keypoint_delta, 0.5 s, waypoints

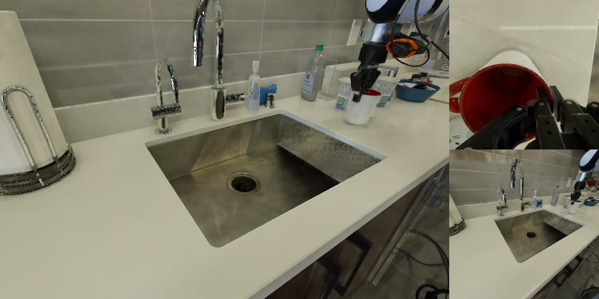R 445 230 730, -1 100 1, -84 0 -54, 6. Camera 329, 1 52 86, 100 -2 0

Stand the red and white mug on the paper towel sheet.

R500500498533501521466501479
